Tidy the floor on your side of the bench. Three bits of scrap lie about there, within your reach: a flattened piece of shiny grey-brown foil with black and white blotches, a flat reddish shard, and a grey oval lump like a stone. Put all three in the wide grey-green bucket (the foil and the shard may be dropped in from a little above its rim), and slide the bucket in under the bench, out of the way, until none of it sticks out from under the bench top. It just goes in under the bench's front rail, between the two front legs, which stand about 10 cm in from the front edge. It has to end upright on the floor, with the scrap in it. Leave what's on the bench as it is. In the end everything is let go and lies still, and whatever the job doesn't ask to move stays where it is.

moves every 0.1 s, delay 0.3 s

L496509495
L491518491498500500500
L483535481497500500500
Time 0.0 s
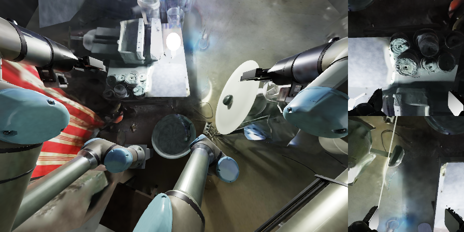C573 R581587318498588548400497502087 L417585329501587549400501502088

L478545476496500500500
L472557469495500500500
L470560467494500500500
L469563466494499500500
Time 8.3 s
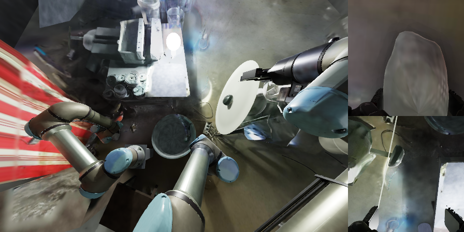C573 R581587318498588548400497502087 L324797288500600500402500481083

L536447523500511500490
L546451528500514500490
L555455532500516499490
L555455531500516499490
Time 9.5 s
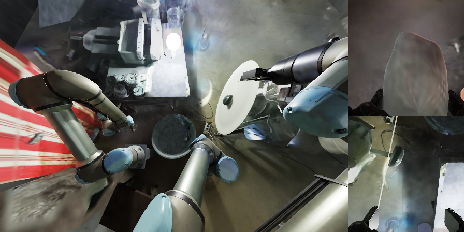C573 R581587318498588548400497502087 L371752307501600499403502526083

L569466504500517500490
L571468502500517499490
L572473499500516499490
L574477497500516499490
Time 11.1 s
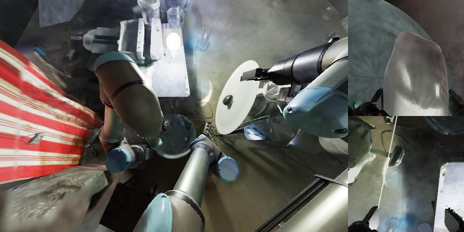C573 R581587318498588548400497502087 L476728296502600496454505589083

L515500497
L507500499
hold
hold
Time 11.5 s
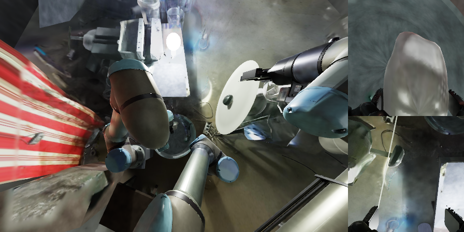C573 R581587318498588548400497502087 L492728292501600495464505593083

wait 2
L501509500
L501518500
L500537500
L500548500
L500563500
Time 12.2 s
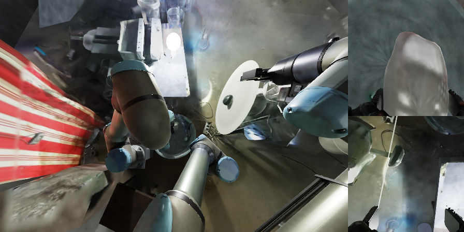C573 R581587318498588548400497502087 L493730292502600495465505593083

L500567500
L500569500
L499567499
L500555500
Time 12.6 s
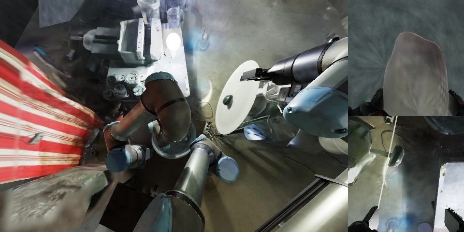C573 R581587318498588548400497502087 L493748292502600495465505593083

L499544499
L501530500
L500526499
L501521500
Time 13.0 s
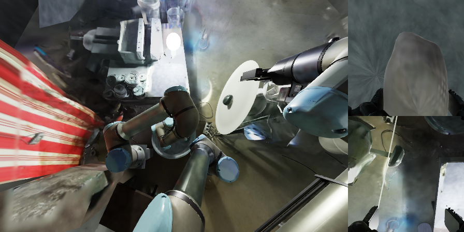C573 R581587318498588548400497502087 L493770292502600495465505593083

L500519500
L500511500500500500514
L500504500500500500505
L500500500500500500505
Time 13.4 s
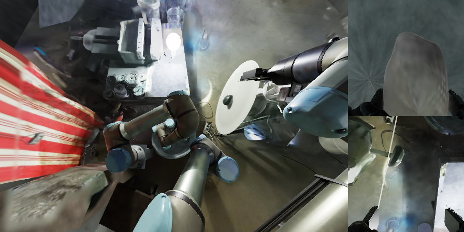C573 R581587318498588548400497502087 L493780292501600495465505593083

hold
hold
hold
hold
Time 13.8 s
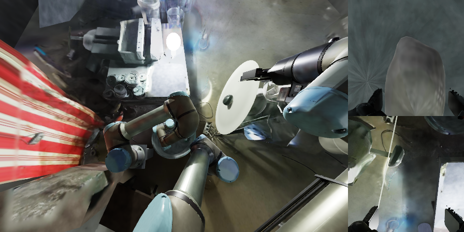C573 R581587318498588548400497502087 L493782292502600495465505593088

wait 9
L500490500500504499500
L499480500500508499500
L499459501500514499500
L499447501500518499500
L500432500499519499500
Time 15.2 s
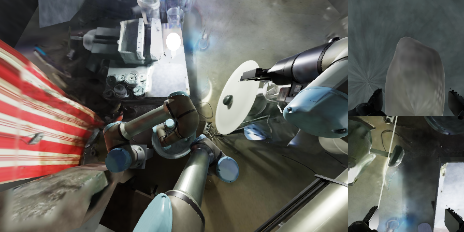C573 R581587318498588548400497502087 L493780292502600495467505594088

L500428499499518499500
L496425501499518499500
L492426502499519499500
L472438508499524499500
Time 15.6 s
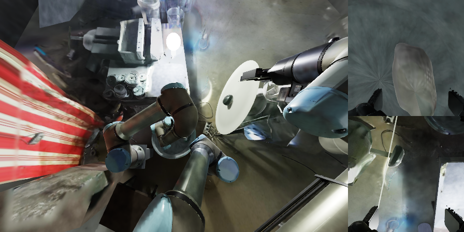C573 R581587318498588548400497502087 L493760293502600494488506599088

L455450512499528498500
L435474517499530498500
L431488519499528498500
L427501520499525499500
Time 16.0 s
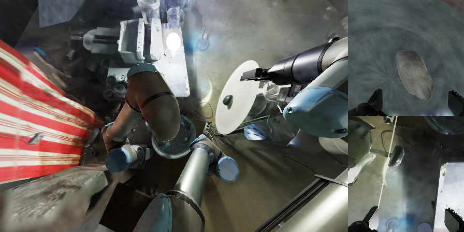C573 R581587318498588548400497502087 L487735294501600492515507599088

L427502520499523499500
L426503518499523499500
L425504516499523499500
L425506512500526499500
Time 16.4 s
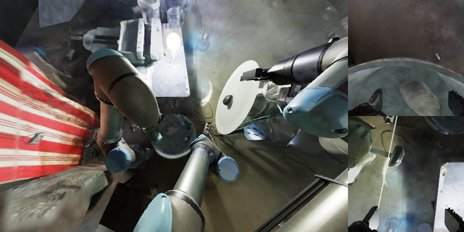C573 R581587318498588548400497502087 L462730302501600491548508588088

L425509508500527499500
L428513501502533498500
L430516497504536497500
L430519497504536497500
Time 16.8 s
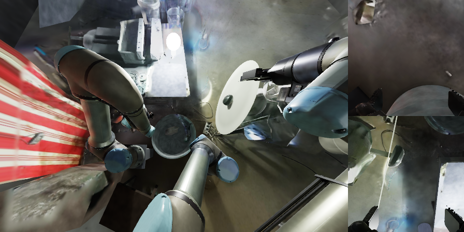C573 R581587318498588548400497502087 L435732308499600490572507569088

L428521500502533498500
L427522506500528500500
L428522508499525501500
L428522512499522501500
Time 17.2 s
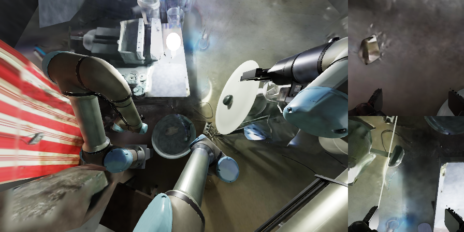C573 R581587318498588548400497502087 L410738308499600494595502532088

L429523514499521500500
L429523516499523500500
L430523516498524501500
L430523517498526501500
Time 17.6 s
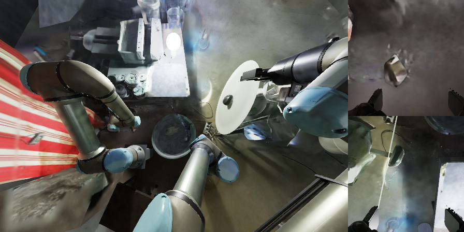C573 R581587318498588548400497502087 L384745312497600494600503501088

L430523517498525501500
L430523517498525500500
L430523516498525501500
L432529516498526501500
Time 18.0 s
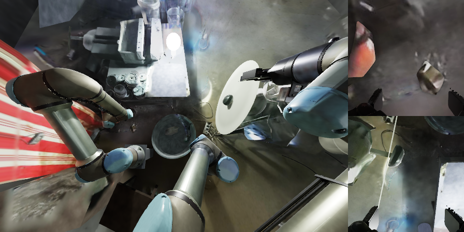C573 R581587318498588548400497502087 L358754319495600494596503471088

L435534515498527501500
L452543510497519499500
L468549506497510499500
L487543501497502499500
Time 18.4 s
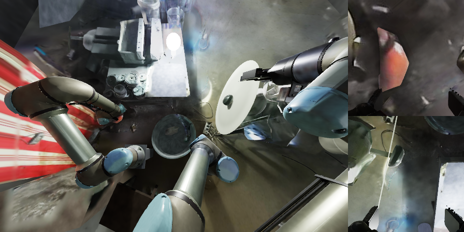C573 R581587318498588548400497502087 L333763326492599494581503442088

L495532500
L500515498
L501507499
hold
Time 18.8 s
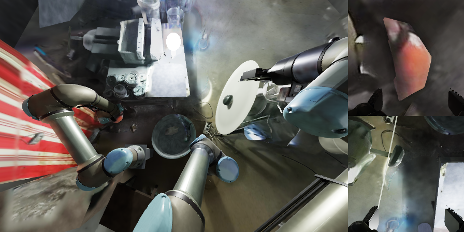C573 R581587318498588548400497502087 L322778329492599492573501432088

hold
L500509501
L499517502500501501500
L498530504501501503500
L498537504502502503500
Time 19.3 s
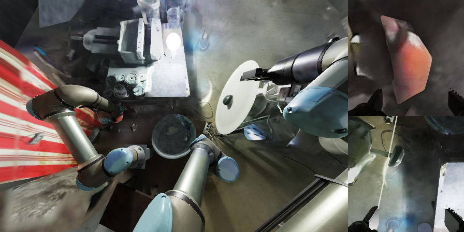C573 R581587318498588548400497502087 L322781328492599492573500432088

L498537503502501503500
L498531502
L499524500
L499522500
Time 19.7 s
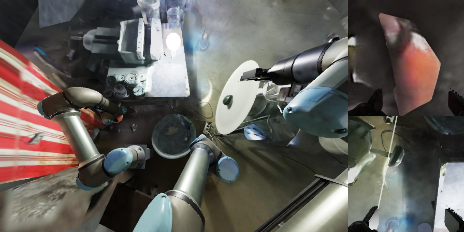C573 R581587318498588548400497502087 L322791330489599493572503431088

L499519499
L499518499
L500511499
L500505499
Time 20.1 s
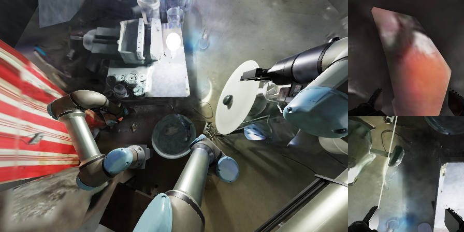C573 R581587318498588548400497502087 L321800330488599494572505431088

L500501499500501500460
L500501499500501500460
L500501499500500500460
L501501499500500500469
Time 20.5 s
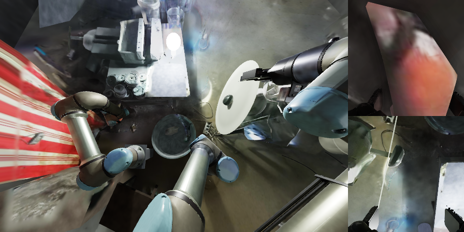C573 R581587318498588548400497502087 L321803330488599494572505431087

L501501499500500500469
L501501499500500500469
L501501498
L501501498
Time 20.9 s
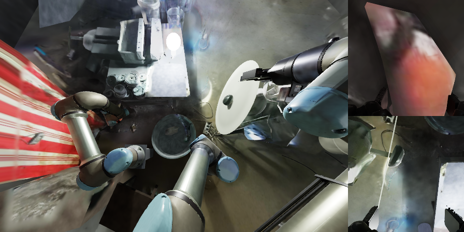C573 R581587318498588548400497502087 L321803330488599494572505430076

L501501499
hold
L501501499
L501501499
L501501499
L501501499
L501501499
L501501499
L501501499
L501501499
L504491499500496499490
L508481500500492499490
L520462500501486499490
L530450500502482499490
L545445493503488498490
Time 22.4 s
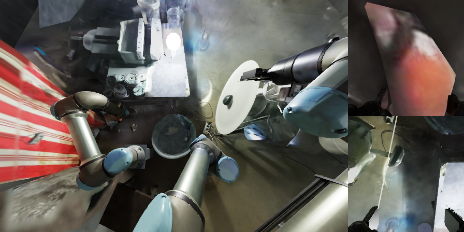C573 R581587318498588548400497502087 L321801330488599494573505432076

L553447489502496499490
L561453483501503499490
L563455482501503500490
L563457480502503499490
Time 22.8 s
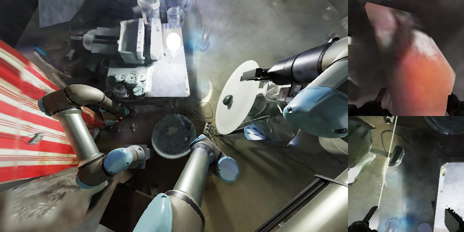C573 R581587318498588548400497502087 L333784328491599494584505446076

L564457480502503499490
L564457480501503499490
L564457480
L564457480501502499490
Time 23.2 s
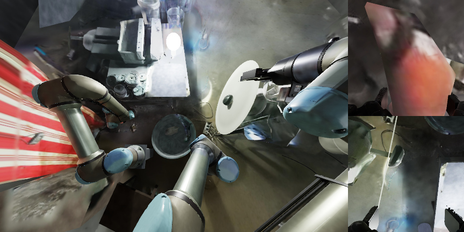C573 R581587318498588548400497502087 L356768321492600496582505443076

L564457480502502499490
L566459482502503499490
L567460484501503500490
L570463489501503499490
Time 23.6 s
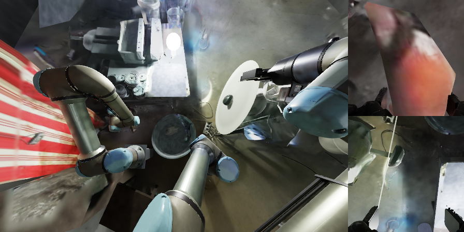C573 R581587318498588548400497502087 L379752313492600498580505440076

L571466492501504499490
L574472498501507501490
L575475502500510502490
L577481509499512503490
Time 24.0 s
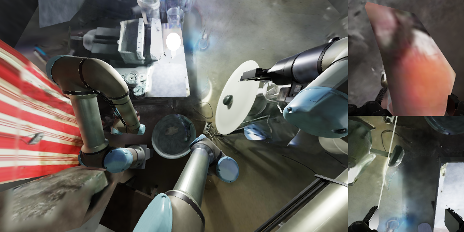C573 R581587318498588548400497502087 L403738307493600499578505437075

L577484513499512503490
L578491509499513503490
L578493502500513503490
L574500483499511502490
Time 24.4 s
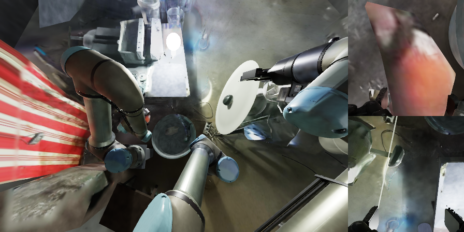C573 R581587318498588548400497502087 L431730308491600500569506428075

L570504469498509502490
L557511449497506501490
L548514440497504501490
L536516438498503500490
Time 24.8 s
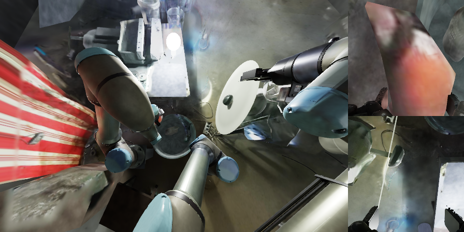C573 R581587318498588548400497502087 L458728306487599501557508418075

L532515442498503500490
L521511457
L515508469
L506503486500500500514
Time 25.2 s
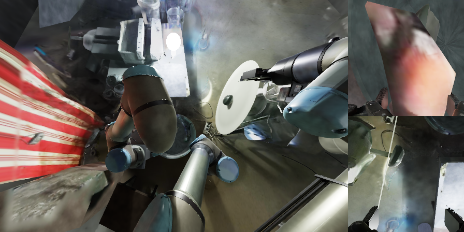C573 R581587318498588548400497502087 L475733285487599498553506415075

L502502493500500500513
L499500499500500500513
L500500500500500500507
hold
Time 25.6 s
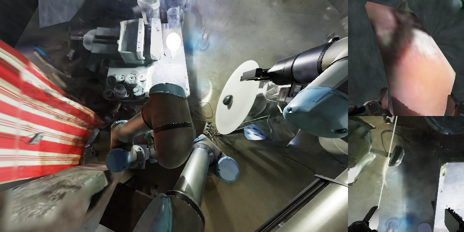C573 R581587318498588548400497502087 L480735275487599498551505414078

hold
hold
hold
hold
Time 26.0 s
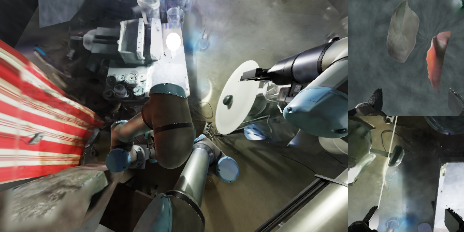C573 R581587318498588548400497502087 L480735275487599498551505414088

hold
hold
hold
hold
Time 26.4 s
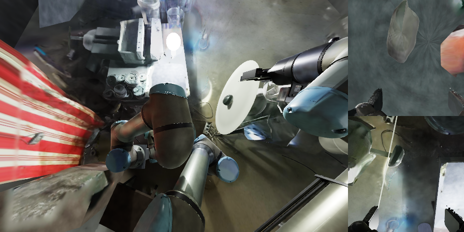C573 R581587318498588548400497502087 L480735275487599498551505414088

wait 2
L490500503499498500500
L481500506499495500500
L460499513499489500500
L448499516499485499500
L434498521499481499500
L430499522499480499500
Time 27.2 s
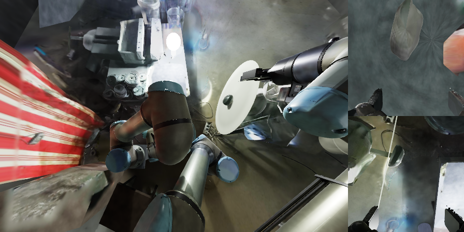C573 R581587318498588548400497502087 L476735277487599497555504416088

L427498523499479500500
L426499523499479499500
L427498523499479499500
L427498524499479499500
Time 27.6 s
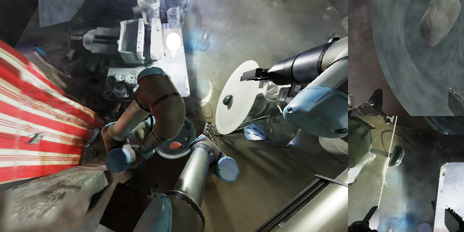C573 R581587318498588548400497502087 L453735285490599493573503431088

L429497525499479499500
L428498525499479499500
L428498524499479499500
L428498524499479499500
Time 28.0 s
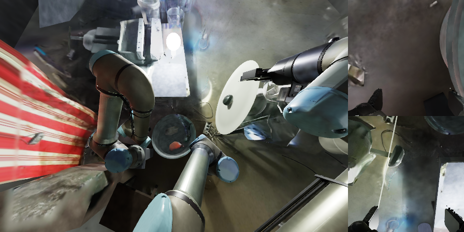C573 R581587318498588548400497502087 L427734294493599489588501453088

L428500523499479499500
L427502522499479499500
L432519514500477499500
L438533507501475500500
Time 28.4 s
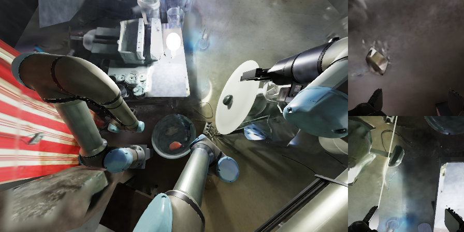C573 R581587318498588548400497502087 L401733303498599486598499478088

L459556492502476501500
L475565483503478503500
L491574477503482503500
L494574480502484503500
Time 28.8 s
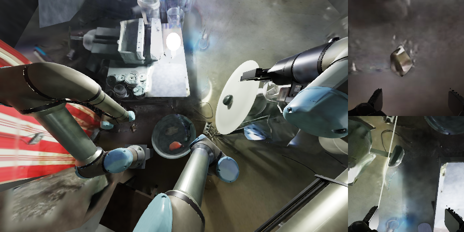C573 R581587318498588548400497502087 L377741308503599487600498507088

L498569486501491501500
L498563490500496500500
L500545495
L500533497
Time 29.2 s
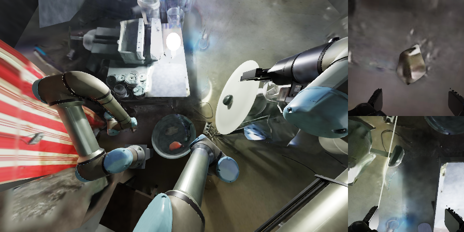C573 R581587318498588548400497502087 L373767302502600491596501529088

L501515499
L501507500
hold
hold
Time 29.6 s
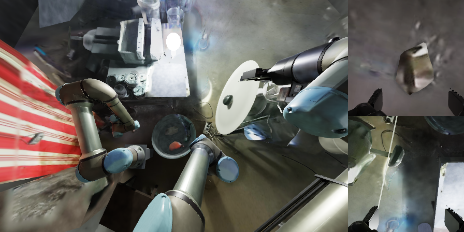C573 R581587318498588548400497502087 L372782300502600491595501531088

L500508503
L499515507
L497530514500499500500
L496537518501498500500
L497537517
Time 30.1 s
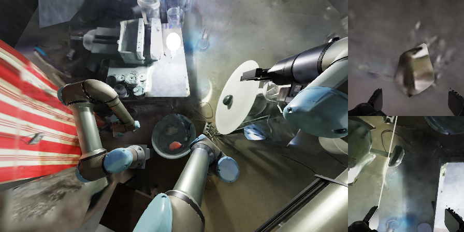C573 R581587318498588548400497502087 L372784301502600491595501531088

L498531512500498499500
L500522506
L500518503
L501514499
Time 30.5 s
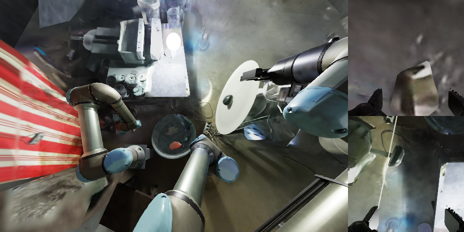C573 R581587318498588548400497502087 L371796307502600492595500532088

L501514499
L501510498500500500491
L500505499500500500491
L500502499500500500489
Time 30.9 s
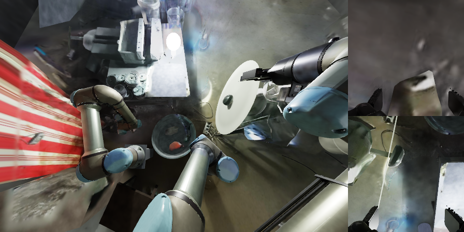C573 R581587318498588548400497502087 L371803308503600492594500533088

hold
L500501500500500500494
hold
L500501499500500500494
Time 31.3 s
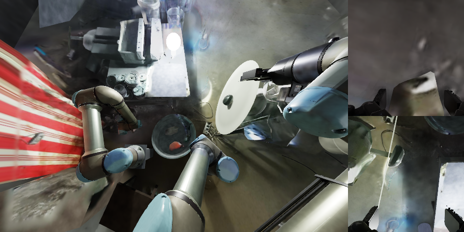C573 R581587318498588548400497502087 L371804308503600492594500533077

hold
L501501499500500500488
L500500500500500500490
L500500500500500500491
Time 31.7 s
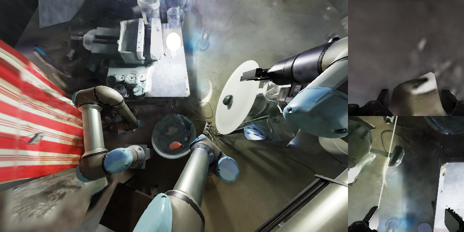C573 R581587318498588548400497502087 L371805308503600492594500533071

L500500500500500500491
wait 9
L500490496500501497490
L500479493501502495490
L505457490501505494490
L510444491501507496490
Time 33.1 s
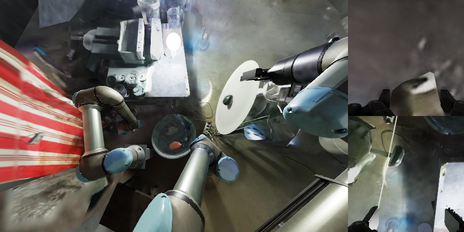C573 R581587318498588548400497502087 L371804308503600492594500533069

L520432496501509501490
L527430501500509506490
L533428506500510510490
L533428507500510511490
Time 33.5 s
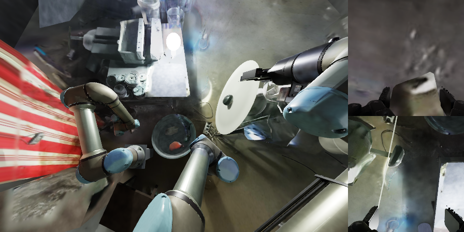C573 R581587318498588548400497502087 L373789305508599493596494527069

L534428507500511511490
L533429507500511511490
L536430505499511511490
L539432503500511511490
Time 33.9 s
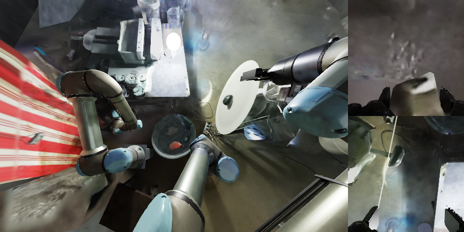C573 R581587318498588548400497502087 L384763306496600493599505515069

L551444495500508507490
L560457487500505504490
L569479476499501499490
L571493471499499496490
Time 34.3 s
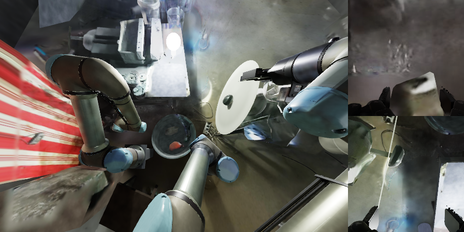C573 R581587318498588548400497502087 L398738308482598494598518501069

L572505466499497493490
L571508466499497493490
L571509465499497494490
L571509465499497494490
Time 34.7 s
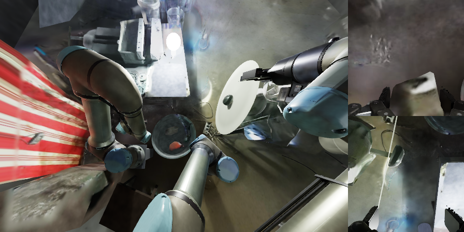C573 R581587318498588548400497502087 L423731299483598494599517499069

L571509465500497494490
L570509465500497494490
L565508468500497495490
L560508471499497495490
